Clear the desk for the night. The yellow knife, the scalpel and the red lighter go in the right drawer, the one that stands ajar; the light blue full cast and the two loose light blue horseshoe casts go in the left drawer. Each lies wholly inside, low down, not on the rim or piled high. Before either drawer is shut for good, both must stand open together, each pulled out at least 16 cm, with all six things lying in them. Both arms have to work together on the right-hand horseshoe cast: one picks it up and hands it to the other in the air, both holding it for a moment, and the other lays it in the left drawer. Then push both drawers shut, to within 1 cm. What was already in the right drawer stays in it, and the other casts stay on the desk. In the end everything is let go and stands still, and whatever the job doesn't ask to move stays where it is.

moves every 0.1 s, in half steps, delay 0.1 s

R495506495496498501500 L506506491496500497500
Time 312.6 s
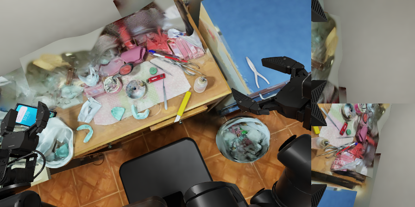C577 R539630291445558561572496569108e559645194 L362634278480526594598498521108e397664155

R492512490490496500500 L511514482491500494500
R488516488487496502500 L512512478489502494500
R488518486487496502500e527474485 L510508479491502494500e483498503
R488518486487494502500e528470481 L510508479493500495500e484498501
R498516487488496500500 L502510476491498496500
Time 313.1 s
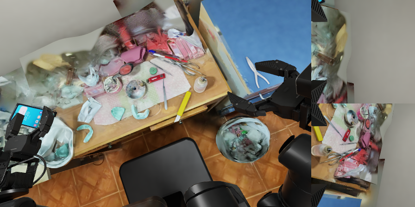C577 R535633288442562553570504572108e563641192 L366639273483536592598495520108e396664156

R496516489488496500500 L508512477489500496500
R490516486487496502500 L510508479491500494500
R488516486487496502500 L512508480493502495500
R488516488487496502500e524470488 L506514477489500494500e432486482
R488518488487494502500e526468489 L498518475485498493500e416480479
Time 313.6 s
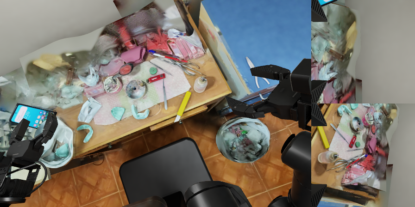C577 R532637285439566544567513574108e568637192 L371642268488544589598491518108e392663156

R501516486488498500500 L495516473485496493500e424480480
R496516487488498500500 L496516467485496493500e440482483
R490516488487496502500 L500518467485498491500e447480476
R488516488487494502500 L500518476487500494500
R488516486487494502500e519476497 L506522479487500494500
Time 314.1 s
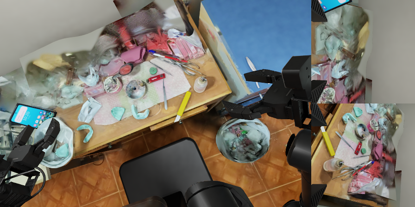C577 R531641282438570535564520574108e572631191 L372646262490554583597488520108e378658150

R488516486487494502500e519474497 L510520479489500494500e452466449
R496514489490498500500 L512520478489502494500e449460442
R494516489490498500500 L517522475487504494500
R490518486487496502500 L512520476489502494500
R488518486487496502500 L510520477489500496500
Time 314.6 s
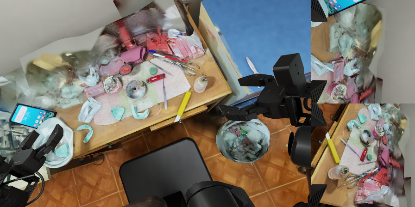C577 R529645278436572525561529574108e575627192 L375650256495563578597484520108e368651141

R488518486487496502500 L510518477489500494500e469468470
R488518486487494502500e515478507 L512518478489502494500e468468472
R488516486487494502500e517476507 L512520476489502496500
R494518489488498500500 L512518478489500494500
R490520486487498502500 L514516478489502494500
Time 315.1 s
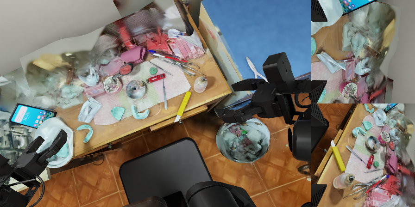C577 R526649275434574515558537572108e578624194 L378654250499570571596480521108e363646136

R486522485487498502500 L512518478489502494500
R486524485487498502500 L512518480489500494500
R486524485487496502500 L512518480489500494500
R486522485487498502500e509486508 L512518478489502494500
R492514490492498501500e509484504 L507512485492502497500
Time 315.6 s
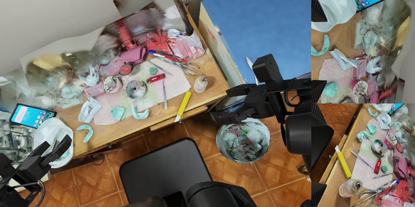C577 R522655271432573506556546569108e579623196 L382658245504576564595477522108e361643133

R497514491494500499490 L504510487492500497500
R492520490494502499490 L507514485492500497500
R486524485492502501492 L509518481491500496500
R486524487492502501500 L511516482491500494500e488482488
R488524488490502500500 L511516482491502494500
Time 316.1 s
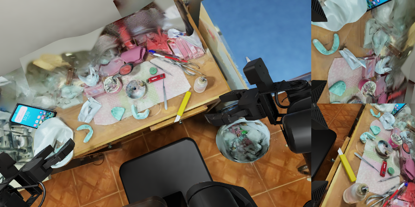C577 R519660269433574502557549566098e579622196 L384662241507580559594475524108e359640131

R490524486490500500500 L512516480491502496500
R490524486492500501500 L509516481491500494500
R490520488494502501500 L509512485493500495500
R490520490494504499491 L507514485492500497493e492484490
R492524490496504499491e499498492 L511518484492500497493e492482488
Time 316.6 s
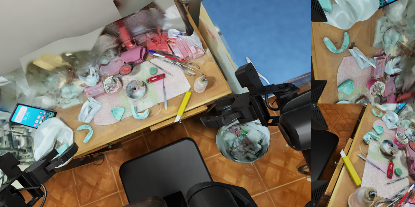C577 R516665266433574499558553562097e579622196 L386665237511584553593473525107e358637129

R492526488496504499492 L514522480492502497494
R490528488496506499500 L516522480491502494500
R484524487496504499500 L516520480491500494500
R484524487496504499500e499500492 L514520480491500494500
R488524488496504501500 L516520480493500495500
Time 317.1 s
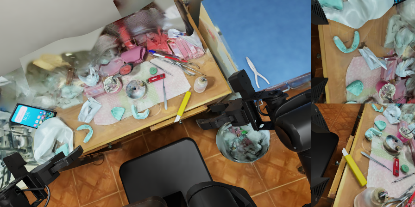C577 R514672263434575499561553558089e578623194 L390670232515587547592470526101e357635126

R492520490496504501500 L511518486494500497500
R491522492498506498487 L510520488494500497489e496488491
R489524492498508498487e499498484 L510522488494500497489e498490489
R486524489500508500490e502488478 L513524484494500497491
R494528489498508498500 L517524487495500495500
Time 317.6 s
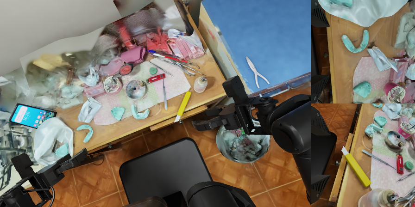C577 R512678262435576503565553554077e577624191 L392675229517589543591469528090e358634124

R488528488498508498500 L517524487495500495500
R486524489500508498500e502490480 L515524486
R486524489500506500500e508476479 L515524486494500497500
R493524484498504498500 L514520488495500495500
R492524488499506496486 L512522492498498498481
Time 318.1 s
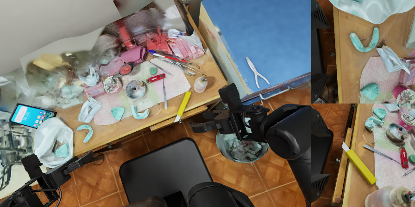C577 R509684260438578507570551550077e577622186 L396681226520590539590467529090e362636122

R487524492500508498486e504482480 L511526494500498500481
R483524491502508498489e508474479 L518526493500498498485
R491530482501508496500 L515526495500498498494
R487526483500508498500 L516526493
R488526490500508498500 L515526495
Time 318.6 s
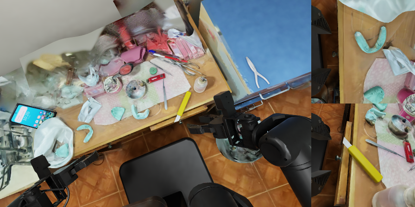C577 R507691258441580513575548545064e576621181 L398687225519590540589467531071e368639120

R487524492500508498500e493498482 L515526495500498498500
R487520494500508498500e495498485 L513522494
R488520488500506498486 L513520494500498498479
R489518492502506500486 L511520498500498498479
R491518492500506500490 L511520498500498498484
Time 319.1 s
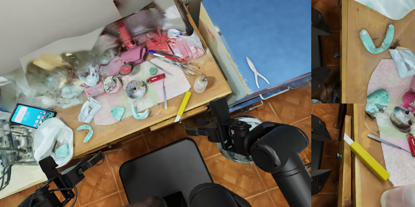C577 R505696257444581518579546541054e573622177 L401693224519589541588466532055e374641118

R491516492500506500500 L509518497500498500495
R491512496500506498500 L509514496
R491512494 L509512497
R491510496502502500500 L507512497
R492508497502504500500 L507512497502500498500
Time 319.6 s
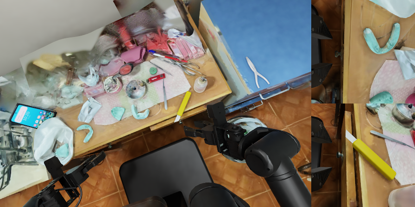C577 R504700256446582521581544538051e571623173 L403697224518589542588467533050e378642116

R491508492 L507512497
R494508497500504500500 L505508497
R496508497 L506506499
R496506497 L506508499500498500500
R496506497500502500500 L504508499
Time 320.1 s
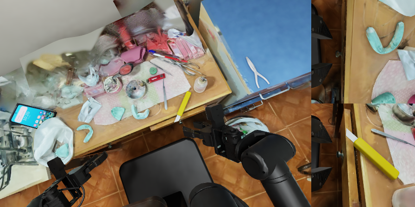C577 R503702255447582523582544536051e569624171 L403699224518589543588466533050e381643115

R496506497 L504504499
R496506499500502498500 L504504499
R498504500 L504506499
R494502499502502500500 L504504499
R496504499 L504504501
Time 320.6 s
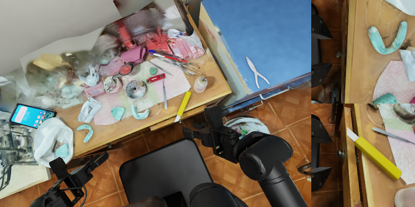C577 R502703255448582524583542535051e568624171 L404700224518589543588466534050e383643115

R495504495 L504506501
R496504497500502500500 L502506500
R496504497 L502504500
R496504499 L502504498502498500500
R496504499500502500500 L504506499
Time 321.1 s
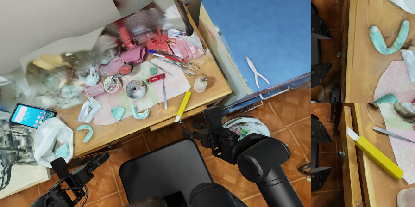C577 R502704255448582524584542534051e567625170 L404702224517588544588466534050e383643115

R496504499 L506504499
R498504500
hold
hold
hold
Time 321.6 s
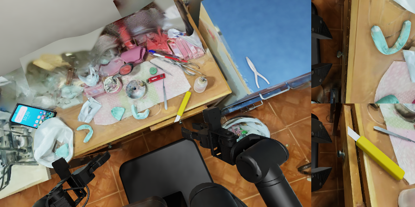C577 R501705254449582525584542534051e567626170 L405702224517588544588466534050e385643114

hold
R491508504500502500500 L505508507
R486514510 L508514514
R484514511 L509516516
R486514512 L506514513
R486514510502502500500 L506512513
R488512508 L506512513
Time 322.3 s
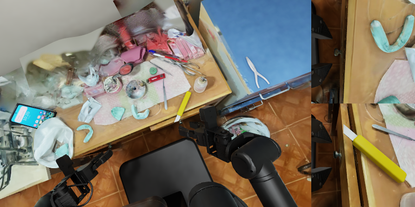C577 R498708257449582526585542533051e565629171 L407706226517588544588466534050e386646117

R489510504 L504512511
R493510507 L504512509
R493510507 L503510509
R495508507 L503508507
R495508505 L501508506
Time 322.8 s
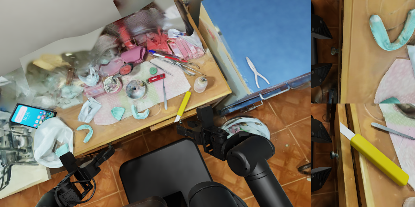C577 R496711258449582526584543532051e564631172 L408709229517588544588466534050e386647119

R495508505 L501508506
R495506503 L501508506
R497506506 L501506506
R497506506 L499506506
R497504504 L499504504
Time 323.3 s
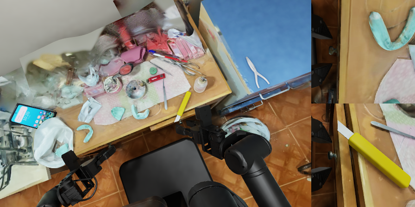C577 R495712259449582526584543532051e563633173 L408710230517588544588466534050e387648120

R499504504 L499504504
R499504504 L501504504
R499504504 L499504504
R499504504 L501504504
R497504504 L499504504
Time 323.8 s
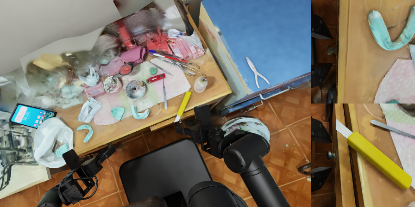C577 R494713259449582526585543532051e563634174 L408711230517588544588466534050e387649120

R497504504 L501504504
R499504504 L499504504
R499502504 L499504504
R499502504 L499504504
R500504502 L500504502
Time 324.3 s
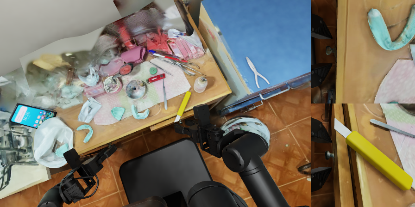C577 R493714259449582526584543532051e562634174 L408712231517588544588466534050e387649121

R498504502 L502504502
R498502502500500500460 L500502502500500498460
R500500502500500498460 L500500502500500498460
R502500502500500498460e507498507 L496500501500500500460
R498500500500498500477e509496508 L502498502500500500477
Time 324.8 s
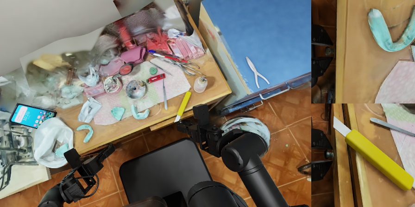C577 R493715260449582526585542532020e562635175 L408713231518588544587466534024e387649121

R500500502500498500481 L502498502500500500477
R500500500500500500481 L502498502500500500477
R502500500500500500481
hold
hold
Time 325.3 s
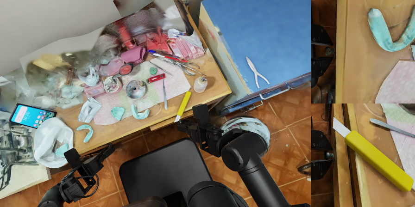C577 R493715260449582526585542533020e563634175 L408713231517588543588466534024e387649121

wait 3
R503500492 L506498491
R507500483 L510498479
R510500477 L513498472
R511500475 L514498470
R511500475 L514498468
R508500479 L513498472
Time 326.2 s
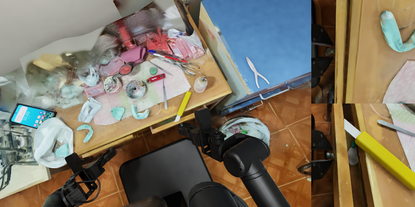C577 R495715255449582526584542533020e565630171 L411713225517588544587466535024e388645116

R508500479 L513498472
R508500477 L513498472
R511500475 L514498470
R511500475 L514498468
R509500475 L514498468
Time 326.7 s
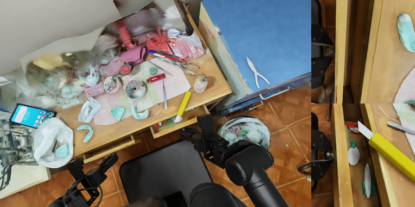C577 R497715250449582526584542533020e565625167 L413713219517588544587466535024e389640109

R508500479 L513498472
R508500479 L513498474
R508500477 L513498472
R509500475 L514498468
R509500475e510472490 L514498468
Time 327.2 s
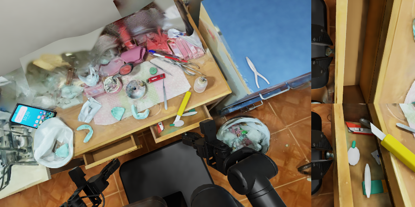C577 R499715244449582526584542533020e566619163 L416713212517588544587466535024e390633104

R509500475e510470492 L514498468
R508500477 L513498472
R508500479 L513498472
R508500477 L513498472
R509500475 L514498470
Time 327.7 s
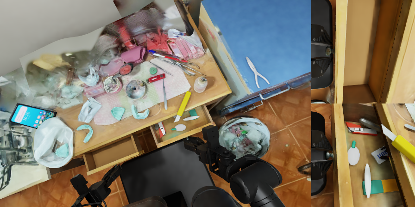C577 R501715239449582526584542533020e567613160 L418713206517588544587466535024e391626099

R509500475 L514498468
R509500475 L516498468
R508500479e507476495 L513498472
R508500479e509474497 L513498472
R508500477 L513498472
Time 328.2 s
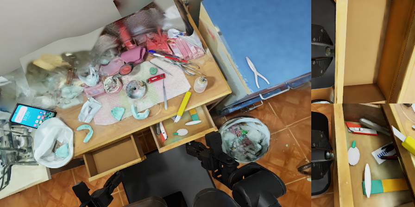C577 R503715234449582526585542533020e568607157 L421713199517588544587466534024e391619095

R508500477 L514498470
R506500477 L513498472
R506500479 L513498474
R506500481 L512498478
R505500485e508482503 L509498481
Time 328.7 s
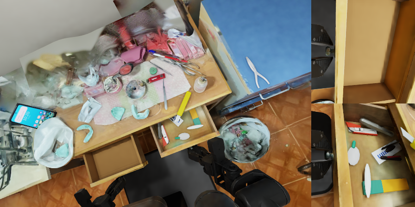C577 R505715229449582526585542533020e568602156 L423713193517588544588466534024e391613093

R504500487e509484506 L509498481
R502500486 L509498483
R502500486 L509498483
R502500486 L509498485
R502500488 L508498487
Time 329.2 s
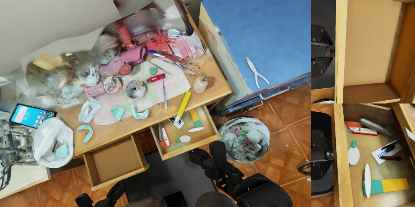C577 R506715226449582526585542533020e569599156 L425713189517588544588466534024e391609092

R502500490 L508498489
R502500490 L508498489
R502500490e507490505 L508498489
R502500490e509490508 L506498489
R501500492 L506498491
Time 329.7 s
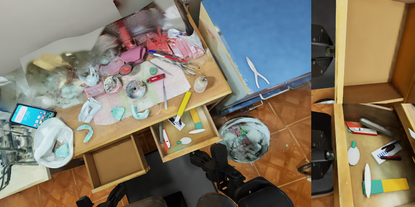C577 R507715224449582526585542533020e569597156 L425713187517588544588466534024e391607091

R501500494 L506498491
R501500494 L505498493
R501500494 L505498493
R501500494 L505498493
R501500494 L505498493
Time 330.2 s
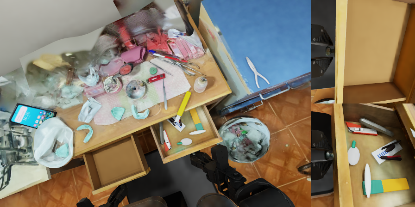C577 R507715223449582526585542533020e570596156 L426713186517588544588466534024e391606091

R501500494 L505498495
R499500494 L505498495
R499500494 L505496493
R501500494 L505496493
R501500494 L505498495
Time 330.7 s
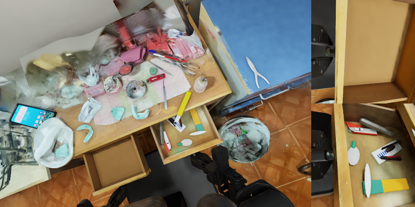C577 R508715222449582526585542533020e570595156 L427713184517589543588466534024e391604090

R501500494 L505498497
R499500494e505494505 L505498495
Re505496505 L505498495
L505498497
L504496499
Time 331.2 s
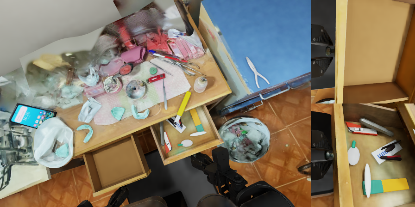C577 R508715221449582526585542533020e570594156 L427713184517588544588466534024e391604090

L504496499
L502498500
L502498500
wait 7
R500500500500500500523 L502498502500500498519
R500500500500500500523 L502498502500500498519
R500500500500500500520 L500498502500500500516
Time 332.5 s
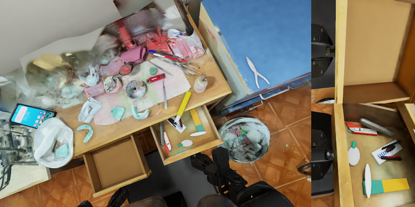C577 R508715221449582526585542532033e570594156 L428712184519588544587464534036e391603090

R503500507500500500508 L494504497500500502506
R503500507 L493508495
R503498507 L495508493
R501500504 L495506495
L496504497
